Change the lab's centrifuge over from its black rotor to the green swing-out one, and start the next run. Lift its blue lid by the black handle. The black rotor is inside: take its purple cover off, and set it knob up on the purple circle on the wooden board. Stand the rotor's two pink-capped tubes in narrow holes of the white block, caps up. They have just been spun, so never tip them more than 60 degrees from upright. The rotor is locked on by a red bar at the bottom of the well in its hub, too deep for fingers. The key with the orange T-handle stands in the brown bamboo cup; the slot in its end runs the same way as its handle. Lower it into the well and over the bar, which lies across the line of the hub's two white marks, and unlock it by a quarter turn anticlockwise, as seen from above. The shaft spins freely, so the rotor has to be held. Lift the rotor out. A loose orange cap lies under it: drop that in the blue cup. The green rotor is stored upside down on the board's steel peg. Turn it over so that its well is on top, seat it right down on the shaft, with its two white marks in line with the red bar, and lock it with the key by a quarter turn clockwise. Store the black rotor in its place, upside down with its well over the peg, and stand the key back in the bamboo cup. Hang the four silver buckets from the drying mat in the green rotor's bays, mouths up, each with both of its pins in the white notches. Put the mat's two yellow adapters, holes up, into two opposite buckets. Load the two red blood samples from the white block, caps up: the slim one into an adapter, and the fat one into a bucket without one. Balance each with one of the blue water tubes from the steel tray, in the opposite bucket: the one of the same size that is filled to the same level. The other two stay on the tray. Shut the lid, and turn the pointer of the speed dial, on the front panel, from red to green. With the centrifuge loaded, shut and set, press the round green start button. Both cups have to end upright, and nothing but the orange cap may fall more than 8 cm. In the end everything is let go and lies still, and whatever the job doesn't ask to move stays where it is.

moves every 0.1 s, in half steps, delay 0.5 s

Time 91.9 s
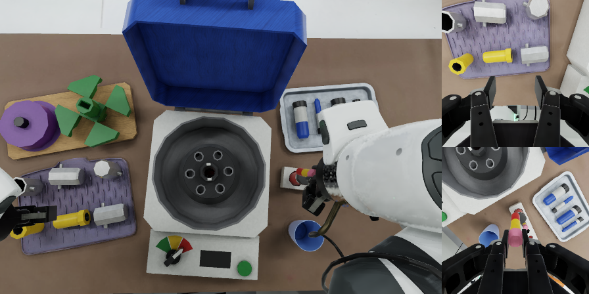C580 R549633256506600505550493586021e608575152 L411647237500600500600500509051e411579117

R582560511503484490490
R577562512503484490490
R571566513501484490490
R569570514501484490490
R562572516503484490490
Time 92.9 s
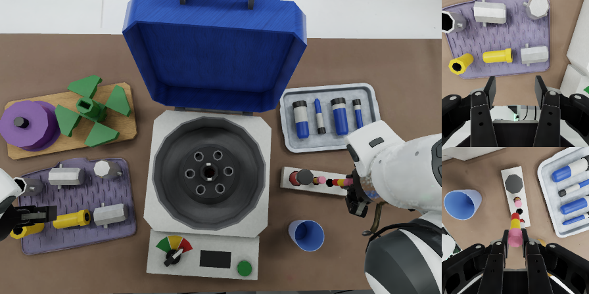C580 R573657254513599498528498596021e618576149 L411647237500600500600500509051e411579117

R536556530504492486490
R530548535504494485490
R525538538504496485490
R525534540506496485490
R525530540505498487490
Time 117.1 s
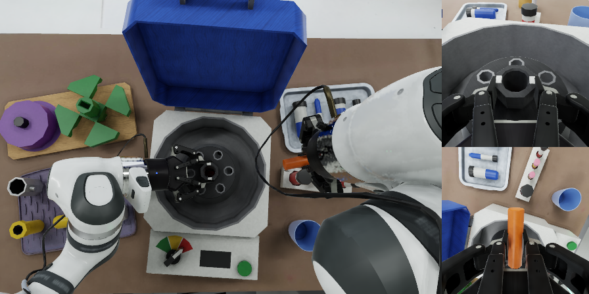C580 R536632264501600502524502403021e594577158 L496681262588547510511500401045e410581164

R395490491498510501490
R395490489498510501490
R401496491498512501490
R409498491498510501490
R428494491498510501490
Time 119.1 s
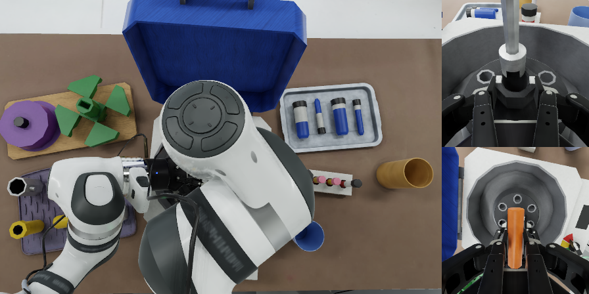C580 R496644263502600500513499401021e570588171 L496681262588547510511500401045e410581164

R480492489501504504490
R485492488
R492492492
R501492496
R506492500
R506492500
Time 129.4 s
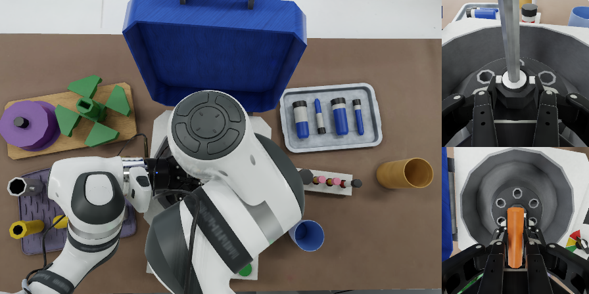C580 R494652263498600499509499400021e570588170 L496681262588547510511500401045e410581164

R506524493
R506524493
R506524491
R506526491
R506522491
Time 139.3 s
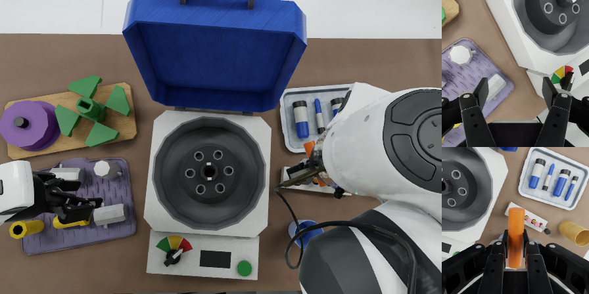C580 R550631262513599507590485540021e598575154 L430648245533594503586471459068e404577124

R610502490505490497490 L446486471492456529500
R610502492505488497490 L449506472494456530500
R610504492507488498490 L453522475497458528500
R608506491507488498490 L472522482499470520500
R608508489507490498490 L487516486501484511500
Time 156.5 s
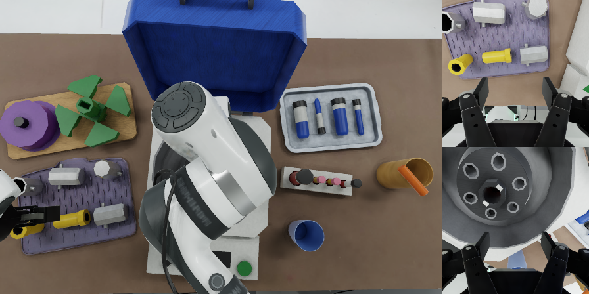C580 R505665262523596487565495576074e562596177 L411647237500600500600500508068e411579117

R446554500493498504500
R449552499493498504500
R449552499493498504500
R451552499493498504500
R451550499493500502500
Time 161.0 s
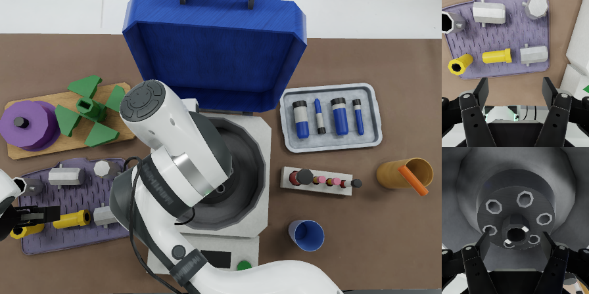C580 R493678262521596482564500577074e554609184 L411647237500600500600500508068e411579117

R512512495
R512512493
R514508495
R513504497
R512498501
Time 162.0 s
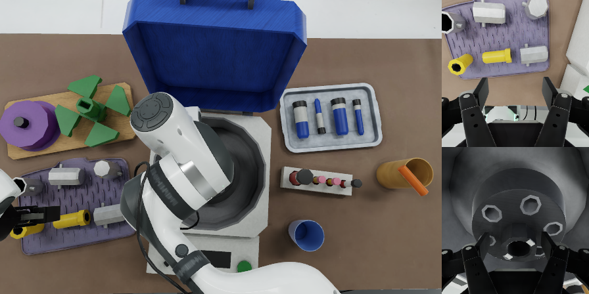C580 R493684260520596482563502577074e554606182 L411647237500600500600500508068e411579117

R505498503
hold
hold
R501502502501500498460
R499502502501500498460
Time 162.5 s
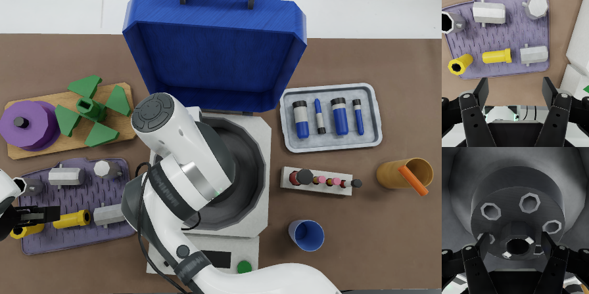C580 R494683261521596482563501578074e555606181 L411647237500600500600500508068e411579117

R499502502500500500460
R498502499500500500460
R498502499498500499460
R498502499498500499460
R498502499498500499460
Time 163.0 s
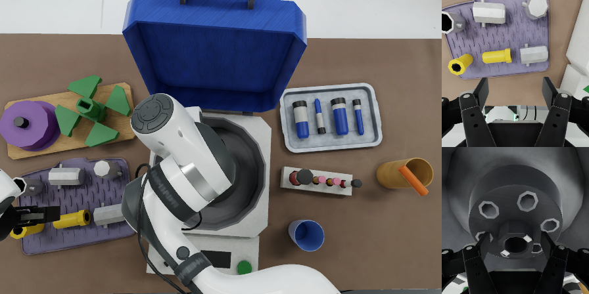C580 R495683261521596483562500578057e555605181 L411647237500600500600500508068e411579117

hold
hold
hold
hold
hold
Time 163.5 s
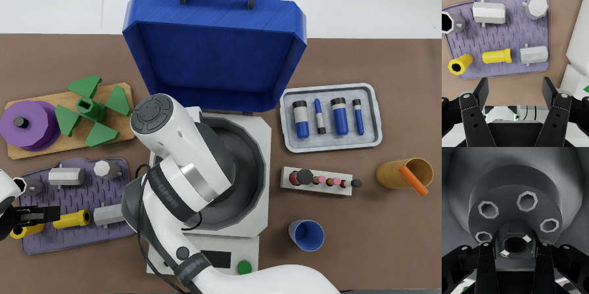C580 R495683261522596483562500578045e554606181 L411647237500600500600500508068e411579117

hold
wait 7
R498496501
R498490501
R498472501
R498452501
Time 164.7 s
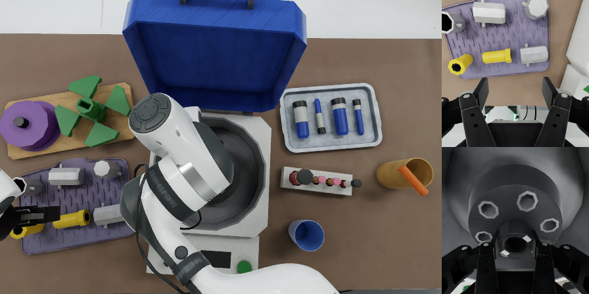C580 R495683261522596482562500578045e554606181 L411647237500600500600500508068e411579117

R502422501
R504392501
R518370496
R531360492
R555370486
R575380481505500503490
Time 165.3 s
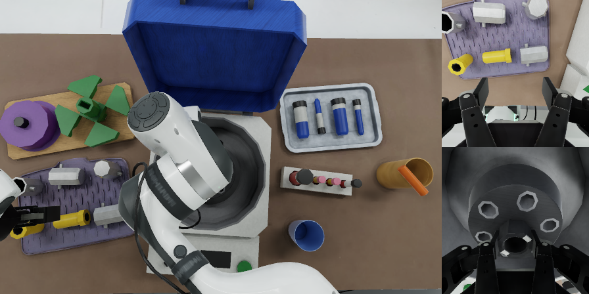C580 R495681260523595481562500578045e554607182 L411647237500600500600500508068e411579117

R591400476505500503490
R603418469
R610436461
R611448455
R609456454505500503490
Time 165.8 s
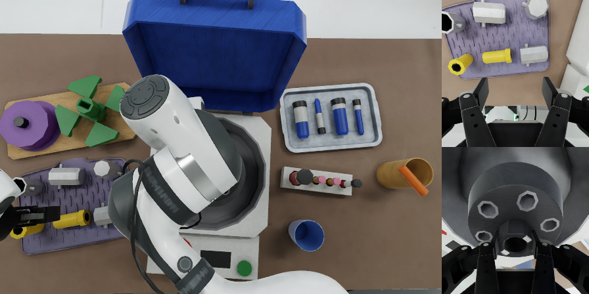C580 R499664260523595480562501578045e557603181 L411647237500600500600500508068e411579117

R610462452507498504490
R610468452507498504490
R610472450507496504490
R610476450507496504490
R608478452509496504490
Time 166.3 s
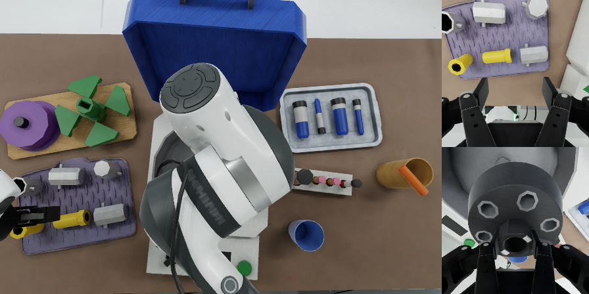C580 R515654257523595479564502577045e567592175 L411647237500600500600500508068e411579117

R608482452509496504490
R606484451509496504490
R606488451509496504490
R605490453509496506490
R603494453509496506490
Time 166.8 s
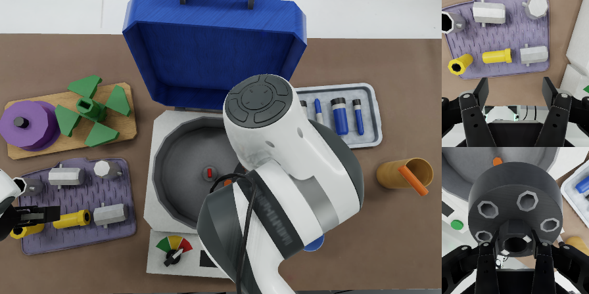C580 R535651251523595478564502576045e581582165 L411647237500600500600500508068e411579117

R603496455509494506490
R603500455511494507490
R602502457511494507490
R602504457511494507490
R602506457511494507490
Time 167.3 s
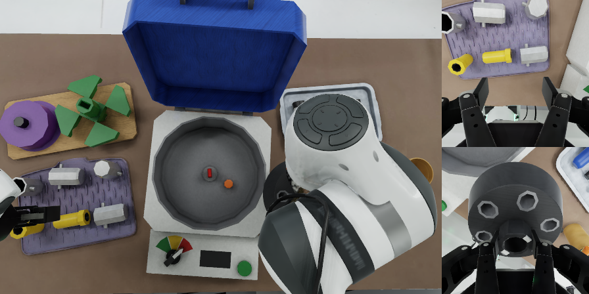C580 R551650246523595478565502576045e593577158 L411647237500600500600500508068e411579117

R600510458511494507490
R599514460511496507490
R598518459511494507490
R595520461513494507490
R593524460513494507490
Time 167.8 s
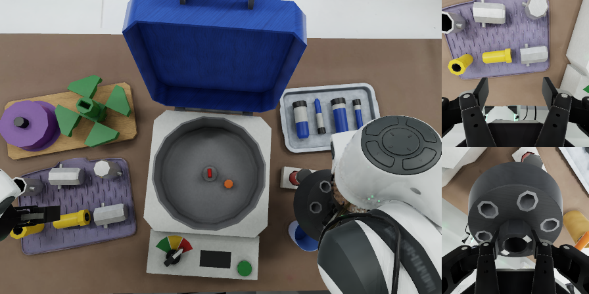C580 R569652240524595477565502576045e605575150 L411647237500600500600500508068e411579117

R591528462513494507490
R589532461513494507490
R586536463513494505490
R582540464513492505490
R578544465513492505490
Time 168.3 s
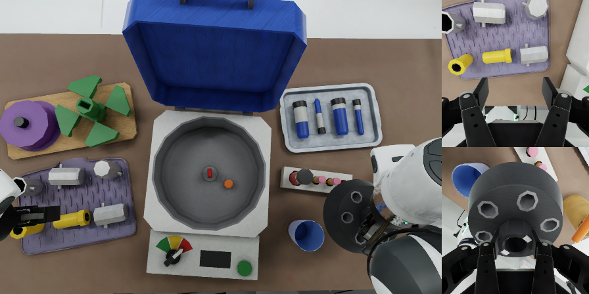C580 R587655235523594477566502575045e617575142 L411647237500600500600500508068e411579117

R573550467513492507490
R570554469513492507490
R563562471513492507490
R557568474513492505490
R543576476515492506490
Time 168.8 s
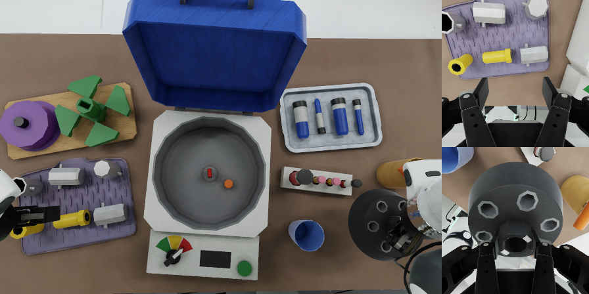C580 R604662230523594476567502575045e625577135 L411647237500600500600500508068e411579117

R532576480513492505490
R517558484513492505490
R507550487513490505490
R502544494513490505490
R499540496513490505490
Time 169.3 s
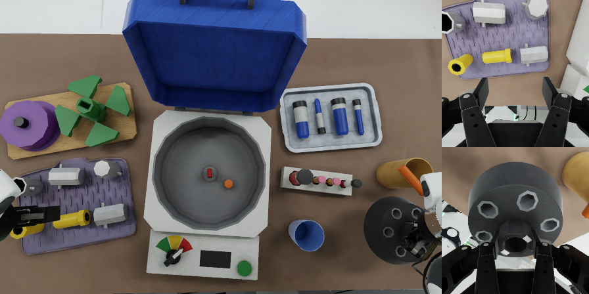C580 R617674225522594476567503574045e630579130 L411647237500600500600500508068e411579117

R497530497513492505490
R494528498511492505490
R494524500512492503490
R493524502512492503490
R493522502512492503490
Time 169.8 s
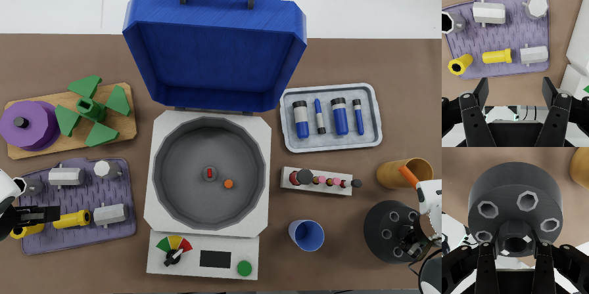C580 R622685223522595477567503574045e632579129 L411647237500600500600500508068e411579117

R493524504512494503490
R493524504510494501490
R491524504510494501490
R491518504510494501490
R490514506508494500490
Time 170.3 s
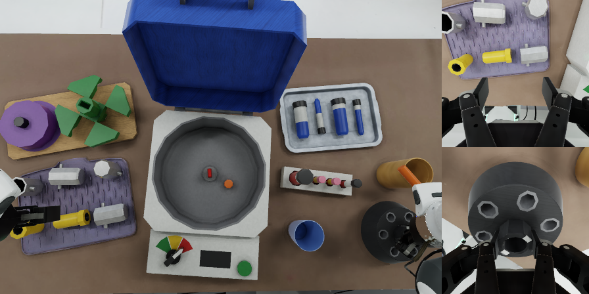C580 R622689222521595478566503575045e632580129 L411647237500600500600500508068e411579117

R492510506508494500490
R492508508508494500490
R492508508509494498490
R492508508509494498490
R491506504508496500490
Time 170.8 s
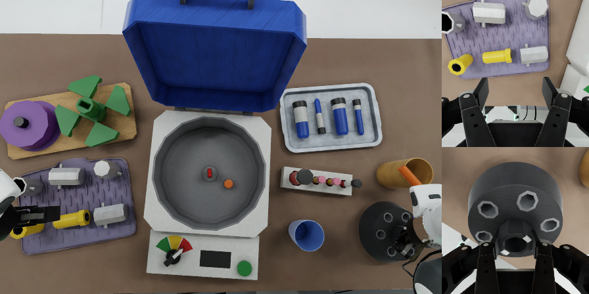C580 R622691222520596478566503575045e633580129 L411647237500600500600500508068e411579117

R491504502506498500490
R492498500
R494496498
R492496498
R494496498
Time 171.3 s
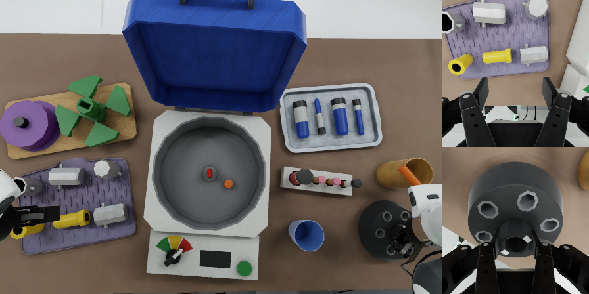C580 R622693223521596481564501577045e633580129 L411647237500600500600500508068e411579117

R494496498
R495496497
R497496497
R499498498
hold
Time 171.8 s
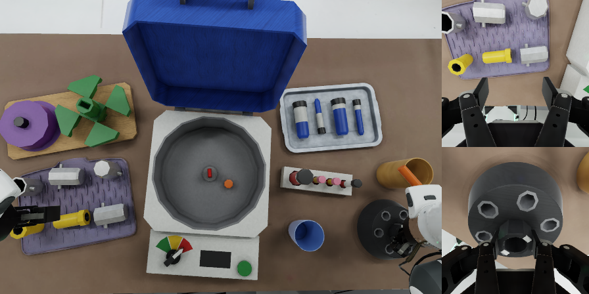C580 R622693223522596482564499576045e633580129 L411647237500600500600500508068e411579117

hold
hold
hold
R502500499498500499522
R502500499498500499522
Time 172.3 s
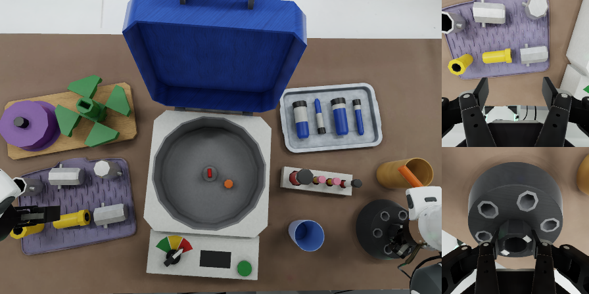C580 R621693223521596483564499576045e634581128 L411647237500600500600500508068e411579117

R502500499498500499522
R502500499498500499516
hold
hold
hold
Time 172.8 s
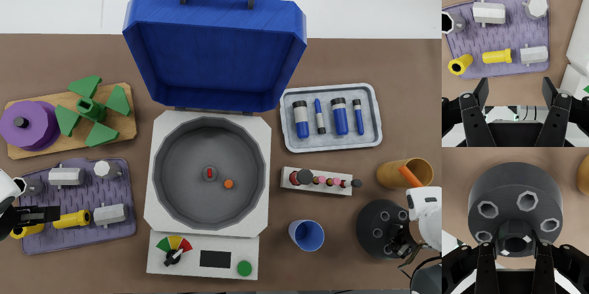C580 R621693223521596483564499576051e634581128 L411647237500600500600500508068e411579117

hold
hold
hold
hold
hold
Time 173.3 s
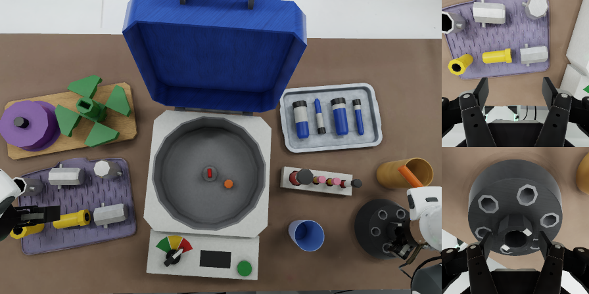C580 R621692223521596483564500576067e634581127 L411647237500600500600500508068e411579117

R499492502
R499482502
R495452505
R488426507501502502500
R472392511505506505500
R456370511506508508500
R437362512508512508500
R422364515508514508500
R407380517508516508500
R399396521506516508500
R397420523504514507483
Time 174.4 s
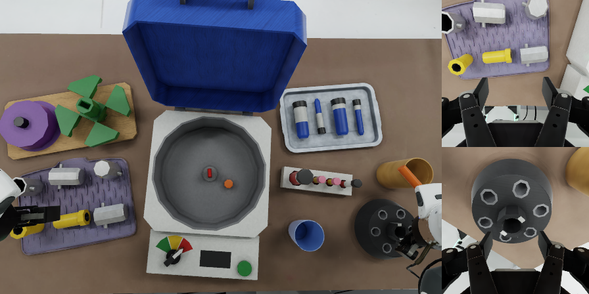C580 R620677225522596483566498575067e635581126 L411647237500600500600500508068e411579117

R399436523503514505483
R400454525501512502484
R401464530500512500500
R400474534498512499500
R398478535498514499500
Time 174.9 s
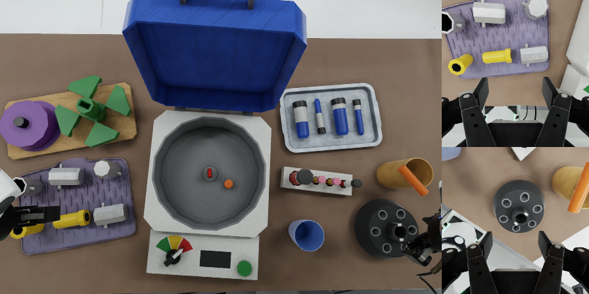C580 R606657228517598488571497570066e635582125 L411647237500600500600500508068e411579117

R395484537498514499500
R393488536498514499500
R391492537500512500500
R391498537500512500500
R388504539500512500500
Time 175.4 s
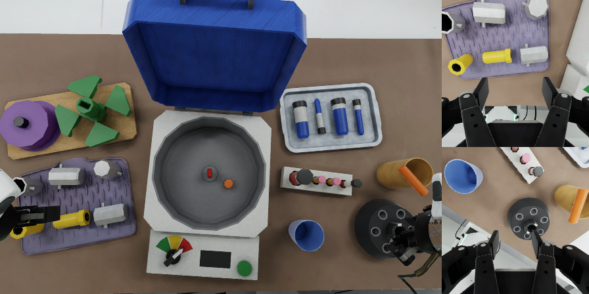C580 R591648231513599491575496566050e632580130 L411647237500600500600500508068e411579117

R386508540501512502500
R385514542501512502500
R385518544501512502500
R385524542501514502500
R385530542501514502500
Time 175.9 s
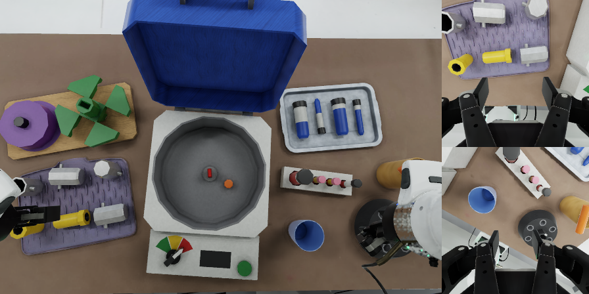C580 R574644235512599491579496562050e624577137 L411647237500600500600500508068e411579117

R385536542501514502500
R387540543501512502500
R388546541501512502500
R390550541501512502500
R390556539501512502500
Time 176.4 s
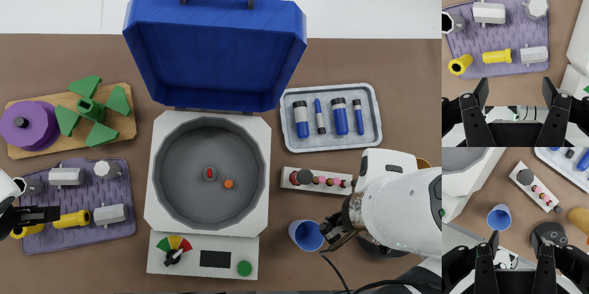C580 R557644240510599493582496557050e614575144 L411647237500600500600500508068e411579117

R392560540501512504500
R397568539501514504500
R399572538501514504500
R403580537501514502500
R406584535501512502500
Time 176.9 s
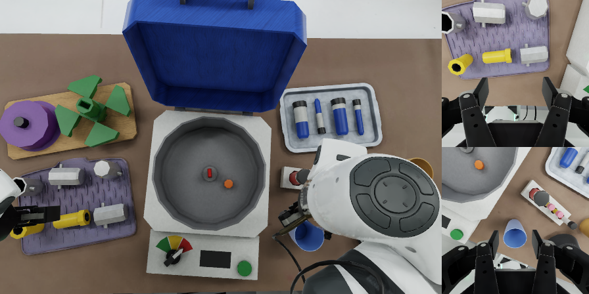C580 R539650244508600495585496552050e603575150 L411647237500600500600500508068e411579117

R411590532501512504500
R415596531501512504500
R424600530501514504500
R430604529501514504500
R437610527501514504500
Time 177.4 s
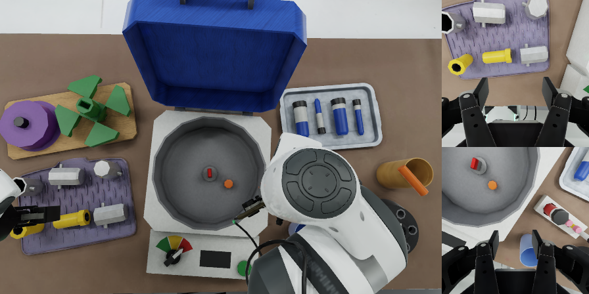C580 R526658248506600497588497547050e593576155 L411647237500600500600500508068e411579117

R442614522503514505500
R454614519501514504500
R463608513501512504500
R473598509499510504500
R480576505499508504500
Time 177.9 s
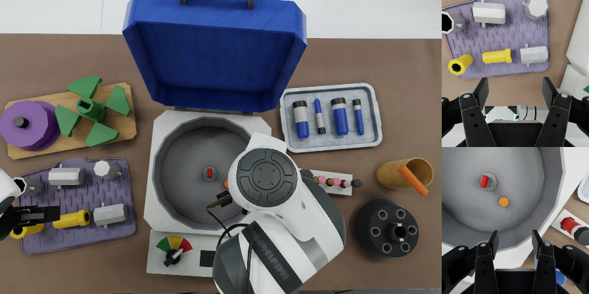C580 R515672251503600498591498542050e584579160 L411647237500600500600500508068e411579117

R484568504499508504500
R485562502498508506500
R487562501498508506500
R487562501499508504500
R489560501499508504500
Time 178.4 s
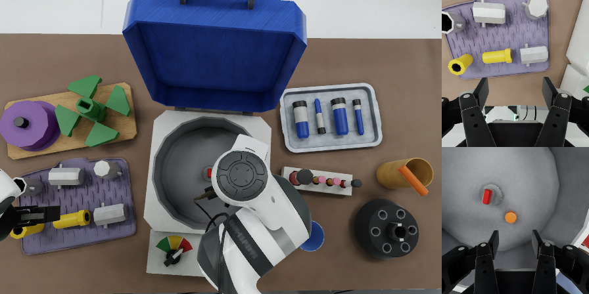C580 R509685254503600500592497539050e577582163 L411647237500600500600500508068e411579117

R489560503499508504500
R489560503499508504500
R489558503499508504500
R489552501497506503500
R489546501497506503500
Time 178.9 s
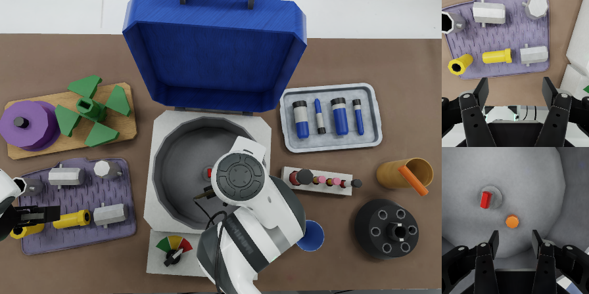C580 R509690254502600501593498537050e576583164 L411647237500600500600500508068e411579117

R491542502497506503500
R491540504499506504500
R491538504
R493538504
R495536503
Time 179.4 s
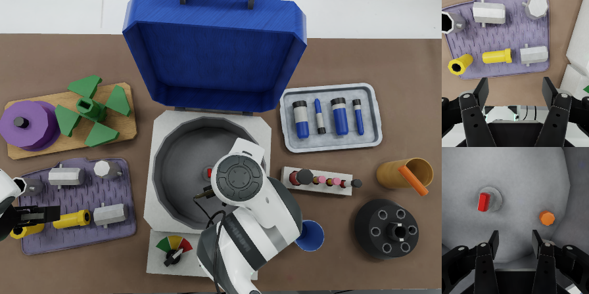C580 R508692254501600501593499536050e575583164 L411647237500600500600500508068e411579117

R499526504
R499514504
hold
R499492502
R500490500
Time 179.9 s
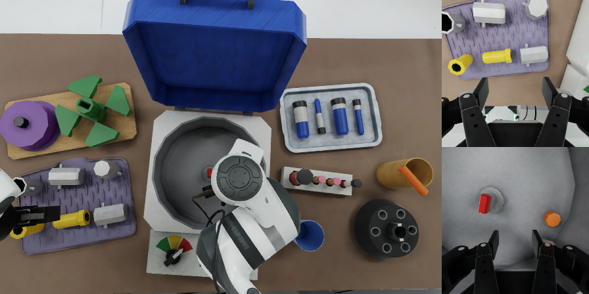C580 R507696254500600500594500535050e574584165 L411647237500600500600500508068e411579117

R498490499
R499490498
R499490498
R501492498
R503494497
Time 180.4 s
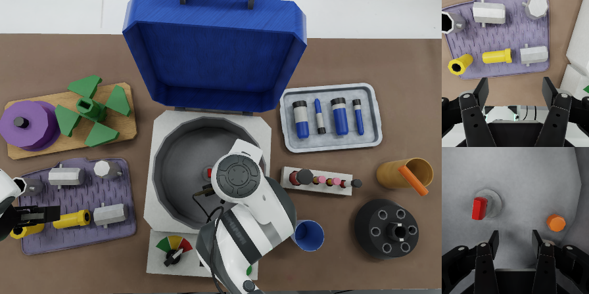C580 R507698254500600500594500534050e573585166 L411647237500600500600500508068e411579117

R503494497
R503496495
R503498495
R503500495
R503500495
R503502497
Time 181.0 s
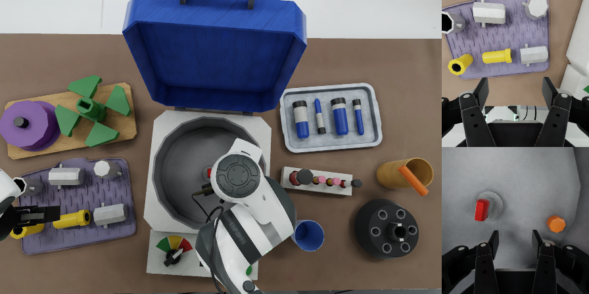C580 R507697255499600501594500534050e573585166 L411647237500600500600500508068e411579117

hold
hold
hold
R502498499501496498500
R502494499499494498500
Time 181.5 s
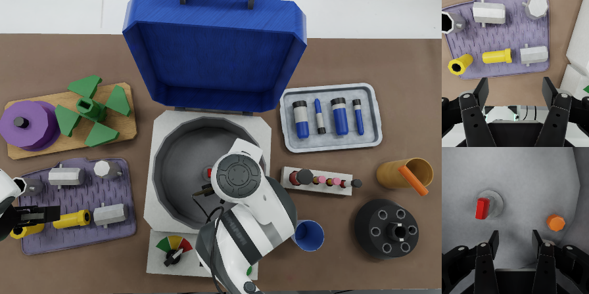C580 R507697254500600500594500534050e573585166 L411647237500600500600500508068e411579117

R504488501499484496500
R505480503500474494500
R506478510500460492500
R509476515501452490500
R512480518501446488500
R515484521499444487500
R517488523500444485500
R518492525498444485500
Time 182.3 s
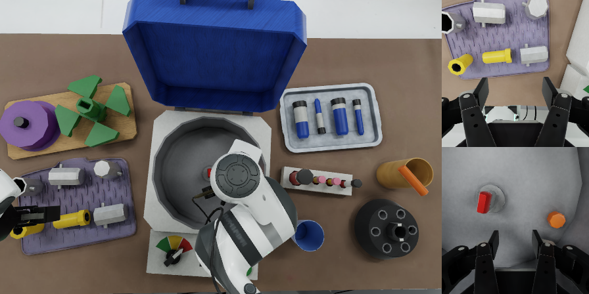C580 R508695253501600498590500543050e573584166 L411647237500600500600500508068e411579117

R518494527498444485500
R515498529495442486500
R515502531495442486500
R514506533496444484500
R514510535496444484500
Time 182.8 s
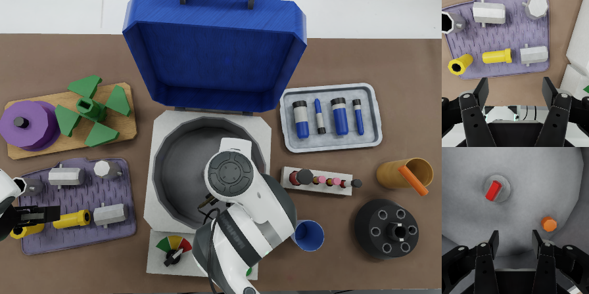C580 R510692253508600498572496569050e574584166 L411647237500600500600500508068e411579117

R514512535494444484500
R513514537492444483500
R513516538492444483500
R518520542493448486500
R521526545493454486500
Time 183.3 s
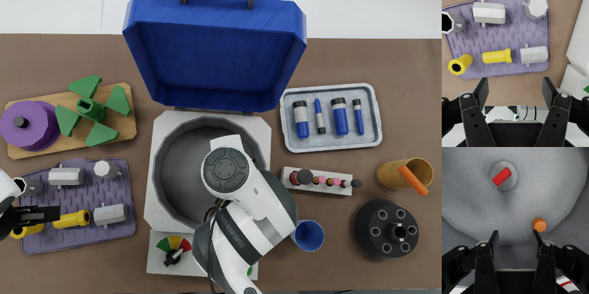C580 R514690254513599497549496587050e574585166 L411647237500600500600500508068e411579117

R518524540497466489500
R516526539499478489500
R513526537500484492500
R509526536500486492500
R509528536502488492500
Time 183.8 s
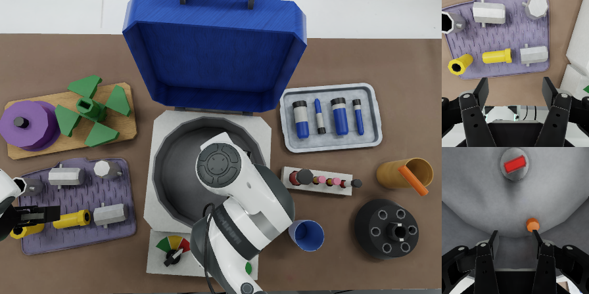C580 R518691256520598496519500598050e573586168 L411647237500600500600500508068e411579117

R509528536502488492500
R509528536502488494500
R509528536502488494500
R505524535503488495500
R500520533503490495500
